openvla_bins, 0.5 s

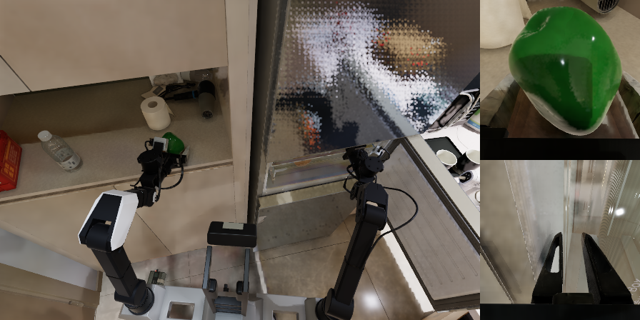R 423 -96 1005, -20 -89 42, -3 43 90, 20. L -246 -52 957, 20 -66 73, 98 17 -11, 100. Camera 1048, -1 -57 -82

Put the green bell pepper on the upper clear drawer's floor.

130 137 122 125 128 128 0 128 128 129 129 127 128 118
